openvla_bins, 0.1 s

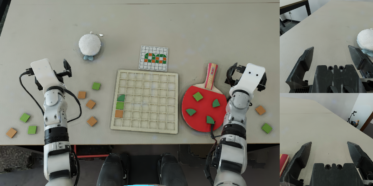R 376 -82 704, 48 -74 48, 88 37 -30, 84. L -301 -95 707, -32 -75 58, 94 -33 9, 84. Camera 678, 0 -38 -93

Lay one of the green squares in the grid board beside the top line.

128 128 128 128 128 128 255 137 128 127 120 134 134 255
